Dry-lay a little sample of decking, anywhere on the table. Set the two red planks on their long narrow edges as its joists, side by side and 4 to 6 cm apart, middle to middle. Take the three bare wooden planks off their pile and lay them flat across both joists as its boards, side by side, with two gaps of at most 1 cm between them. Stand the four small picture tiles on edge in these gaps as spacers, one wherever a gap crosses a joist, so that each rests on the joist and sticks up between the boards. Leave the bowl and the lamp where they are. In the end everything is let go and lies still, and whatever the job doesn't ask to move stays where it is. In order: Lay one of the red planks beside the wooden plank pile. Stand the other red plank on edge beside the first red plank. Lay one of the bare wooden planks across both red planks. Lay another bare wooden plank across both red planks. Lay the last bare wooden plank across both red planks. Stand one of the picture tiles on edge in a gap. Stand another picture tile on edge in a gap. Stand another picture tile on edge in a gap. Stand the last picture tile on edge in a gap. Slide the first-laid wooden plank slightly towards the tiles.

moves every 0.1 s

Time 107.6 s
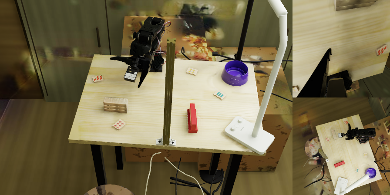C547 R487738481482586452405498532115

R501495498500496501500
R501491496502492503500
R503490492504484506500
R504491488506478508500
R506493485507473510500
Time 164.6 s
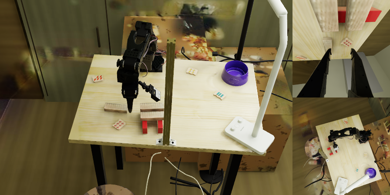C547 R486732454499600498495498400034

R467507524500508500500
R473510522500507500500
R484513516501503500500
R492515509501500499500
R498511504
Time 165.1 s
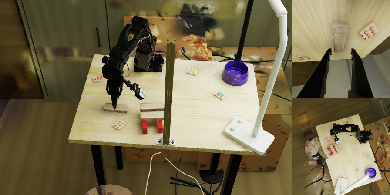C547 R473738463499600499487499401035

R500508502
R500504501
hold
hold
hold
R500503500501500500500
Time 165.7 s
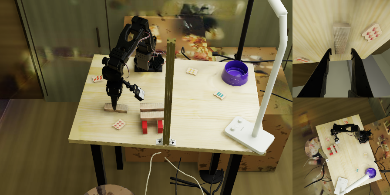C547 R473740463499600500487499401035

R500506501
R500507501
R500507500
R500507500
R500506500
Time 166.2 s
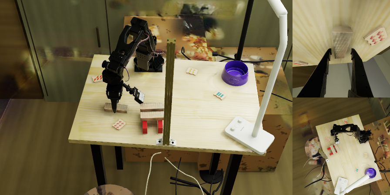C547 R473743463499600500487500401035

R501502498500501500495
R501499494500501500495
R500499495500500500489
R500499497500500500489
R501499499500500500489
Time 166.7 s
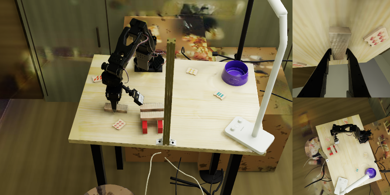C547 R473744462499600500487500401025

R501499498500500500489
R501499499500500500489
R501499499500500500495
R501499499500500500495
R500496498499500501495
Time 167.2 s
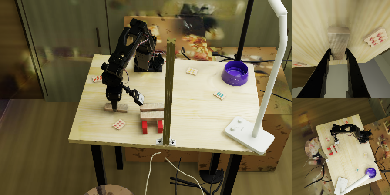C547 R473744462499600500487500401024

R499493498498500501505
R500490499
R499488499
R501478494
R504470491497499501500
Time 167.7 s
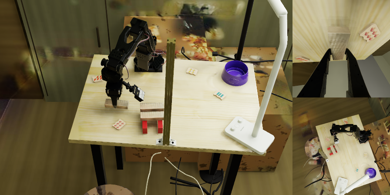C547 R474737461500600501487501401024

R514470479494497503500
R523474470492495503500
R537483463490492503500
R544492461489492501500
R547501466491492500500
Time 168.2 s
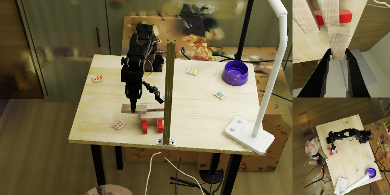C547 R491727445497599484497484401024

R544507472492493499500
R531514484498495499500
R519517491500497499500
R508515497502499500500
R503511502504500500500
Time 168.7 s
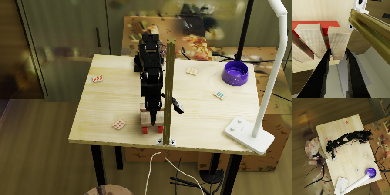C547 R503734439500598482503482402024

R500505502
hold
hold
hold
R498502499
R495504498499501500500
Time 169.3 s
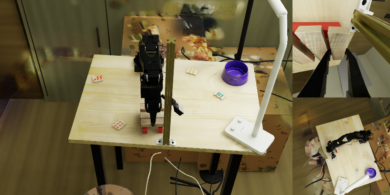C547 R502735439500599484503484401024

R496503498
R498501499
R498501500499500500514
R498501500499500500507
R498501501
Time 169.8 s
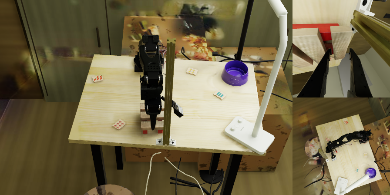C547 R502737439500599483502483401031

R498499500
hold
hold
hold
hold
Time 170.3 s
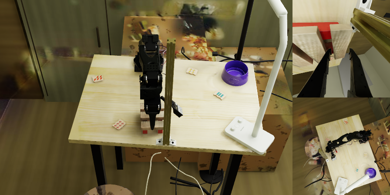C547 R502736439500599483502483401031

R500499500
R500498500
R500491500
R500486500
R501488503500502500500
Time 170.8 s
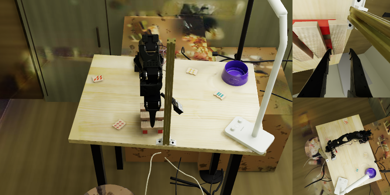C547 R502733439500598482502482402031

R503494507500504499500
R508494517500507498500
R513493523501509498500
R529492524502511496508
R544493523503513495508
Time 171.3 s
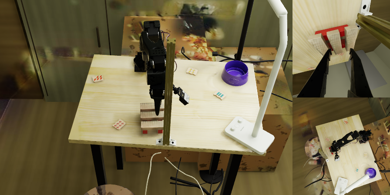C547 R510729448502599484481485403035

R553496517503511495507
R557498511502510495500
R558501513502509495500
R557504517503508496500
R556506523503508495500
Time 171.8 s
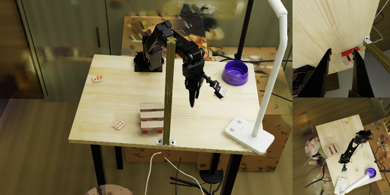C547 R538728456510599486459491409038

R555508527503509495500
R551511533504510495500
R547514536504510495500
R536519535505511498500
R527522532506513500500
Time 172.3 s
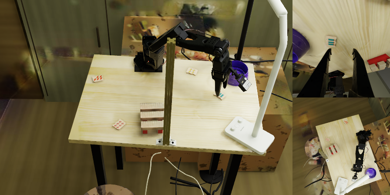C547 R560735473514599491439502421038

R514520521506511503500
R505515511504506505500
R500514505503503504500
R498515504502501503500
R499509504
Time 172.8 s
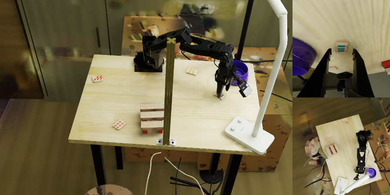C547 R562742477509599495431503427038

R500503503
R501501502
R501501502
R501501502
R501501502
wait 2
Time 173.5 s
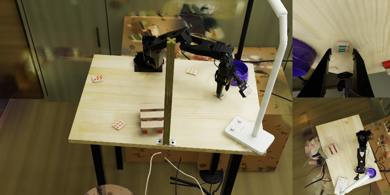C547 R562742477509600495431503427038

hold
hold
R499503497500501501500
R498505495500503500500
R498506496
R498506498501501501500
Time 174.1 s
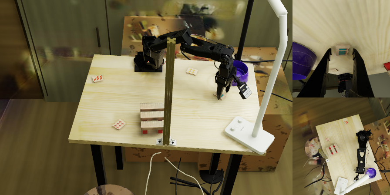C547 R563744477509600495431503428038

R499505498
R499505498
R498501496500500500495
R495500495500499501495
R495500496500500501489
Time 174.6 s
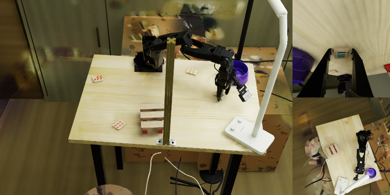C547 R562746476508600496430502428034

R497501498500500501489
R498500499500500501489
R499500499500500500489
R499500499500500500489
R499500499500500500489
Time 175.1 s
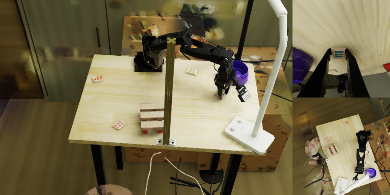C547 R562746476507600496430502429023

R499500499500500500495
R499500499500500500495
R500497499500500500495
R500493499499500499505
R501490499
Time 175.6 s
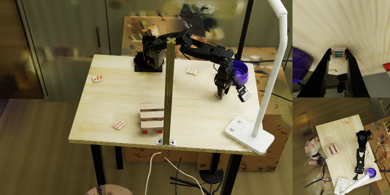C547 R562745475507600496430502428023

R501488499499500498500
R499481495497501496500
R497472491496503493500
R490472484494506490500
R485476480492507489500
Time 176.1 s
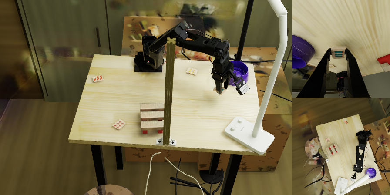C547 R559734471517598489427505432023

R480479476489509487500
R478482474487510486500
R474486474486511486500
R472487474484512486500
R468489476482513487500
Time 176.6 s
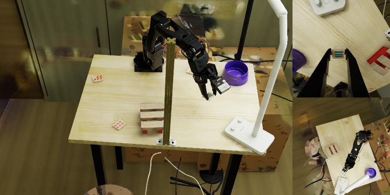C547 R548727458534586463418509444023

R466490476480513488500
R464493479480513490500
R463494481479513491500
R463495484479513493500
R463496486479513494500
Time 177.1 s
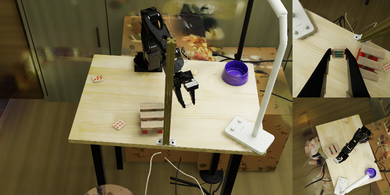C547 R530724447535558427408507462023

R466499490481512496500
R467503493484512498500
R470502494484511499500
R471504496485511499500
R476506498488509500500
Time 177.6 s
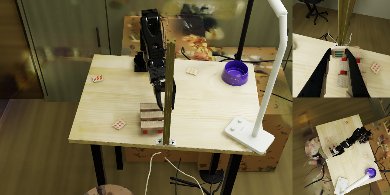C547 R512723441519524405402502481023

R479507499490508501500
R486506499493505500500
R491507499496504500500
R496505498497501500500
R498505498
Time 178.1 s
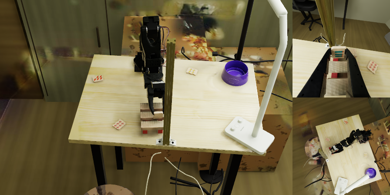C547 R507727441511515402401501488023

R500501498
hold
R500498499
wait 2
R500498499
hold
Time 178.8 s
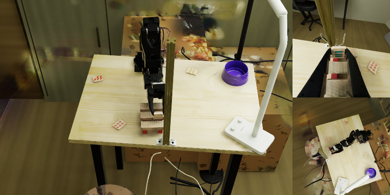C547 R507727441511515402401501489023

hold
R500502502
R500503504501500499500
R501506503502500499500
R501505501500500499500
R501506501
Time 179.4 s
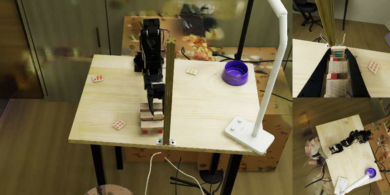C547 R507727441511513401401501489023

R502507501
R504507501501498500500
R505506501
R506505501501497499500
R508504501501497499500
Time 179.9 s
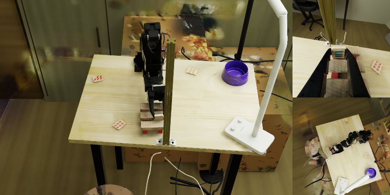C547 R507730442513513402401501487023

R506504501
R504504501
R503503501500499500514
R503503501500499500511
R502502500500499499508
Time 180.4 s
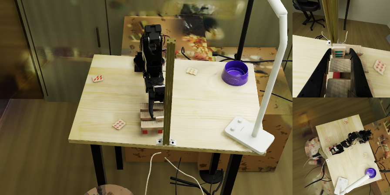C547 R508731442514513402401501486032

R502501500
R502501501
R502501501
R502501500
hold
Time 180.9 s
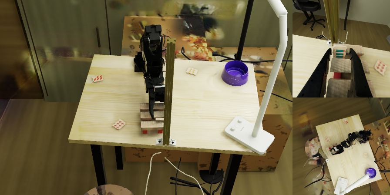C547 R509731442515513402401501485032

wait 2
R501500501
R502499502501499500500
R502493503504499501500
R500487503505500501500
R498487502504501500500
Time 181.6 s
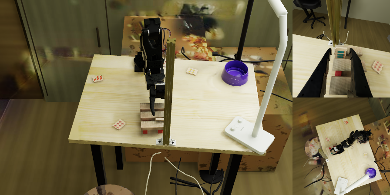C547 R509728442515518403401501484032

R496492501506502499500
R494492498508503498500
R492490497509504498500
R488490496510507497507
R486490495511508497507
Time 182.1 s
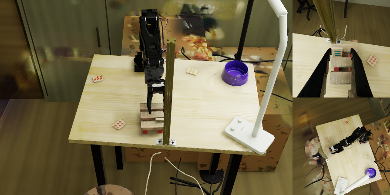C547 R506726442510538408401506491035

R482492496513510496506
R480493496515511496500
R477497497517512496500
R475499497519514495500
R474502498520515494500
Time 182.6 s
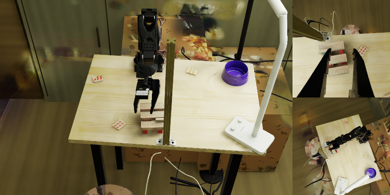C547 R496725440497565424402513515038

R473504499520516493500
R472506501520517493500
R473507501520516493500
R475509502519515493500
R476511503518515493500
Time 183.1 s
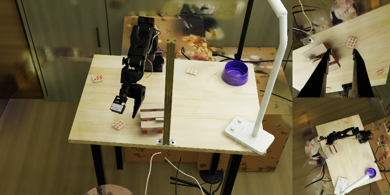C547 R483729440490589456412513546038

R478514504517514493500
R481516504516513494500
R486517504513510495500
R489517503511508496500
R493514502508506497500
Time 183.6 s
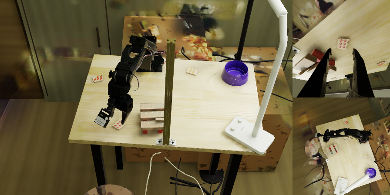C547 R476737442493598481423507563038

R496513501505504498500
R498512503504502498500
R498513504504501499500
R498508503
R498503502
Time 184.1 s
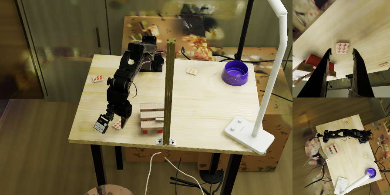C547 R476742442495599487424505565038

R498501502
R498501502
R498499501
R498500501
hold
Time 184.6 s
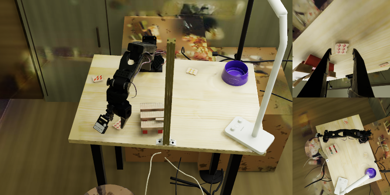C547 R476742443495599487425505566038

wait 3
R501502500
R502505500
R501505500
R501506500
R501505499
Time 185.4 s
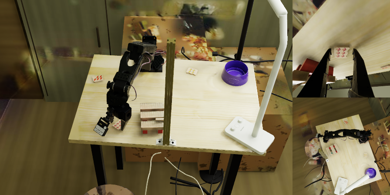C547 R476745443495599489425504566038

R501502498
R498499499500499500495
R495499503501499500495
R497499502500500500489
R499499501500500500489
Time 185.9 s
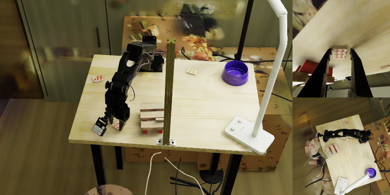C547 R474745443495599488425504566033

R500499501500499500489
R501500501501499500489
R501500500501500500489
R500499499499500500489
R500499500500499500495
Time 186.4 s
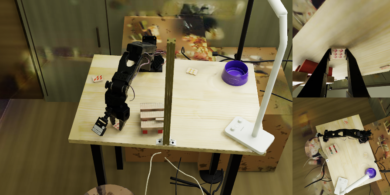C547 R474745443495599488425504566023

R501500501501499500495
R500497499499500500495
R500494499499500500505
R500492501
R500490501
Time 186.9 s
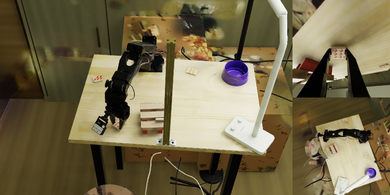C547 R474744443495599488425504566023

R503482499496498501500
R505477497494497502500
R505478496491495504500
R508483497489493505500
R510485498487492505500
